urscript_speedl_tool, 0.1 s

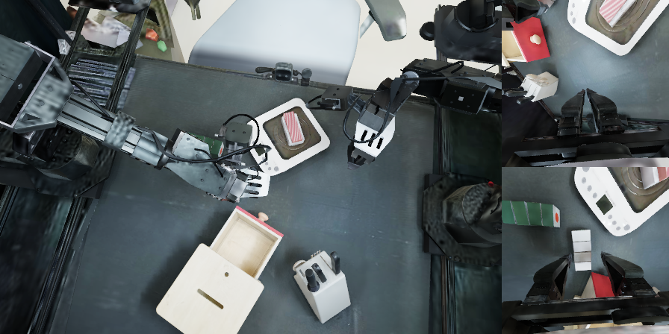R -30 696 178, 7 96 27, 98 -2 -19, 59. L 212 615 196, -20 92 -34, 48 39 79, 0. Camera 745, 0 96 30, 100 0 0

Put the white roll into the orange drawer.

speedl(in_tool([0.002, 0.007, -0.002, 0.03, 0.00, 0.07]), a=5) # right
rq_move(26) # right
speedl(in_tool([0.000, 0.000, 0.000, 0.00, 0.00, 0.00]), a=5) # left
rq_move(255) # left
